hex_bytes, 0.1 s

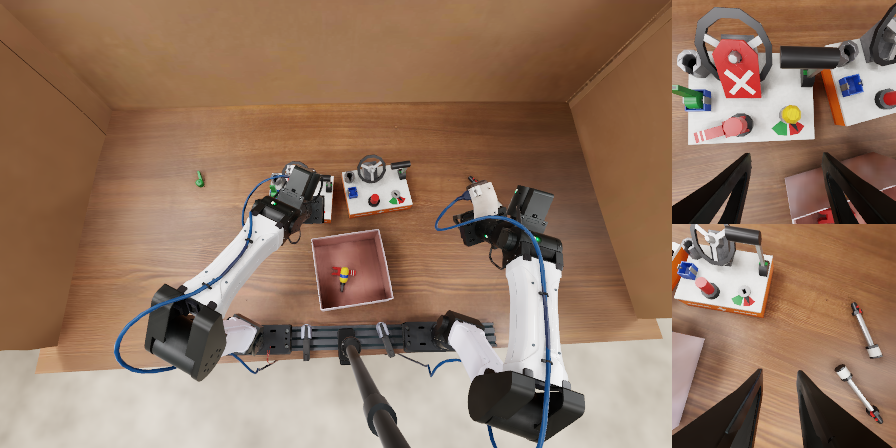R 312 712 249, -17 82 54, 95 0 31, 30. L -69 758 297, 12 89 45, 99 -10 -7, 59. Camera 899, 0 95 31, 100 0 0

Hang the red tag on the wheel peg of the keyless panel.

800800800800800800AE980C7C383881B7F780460F
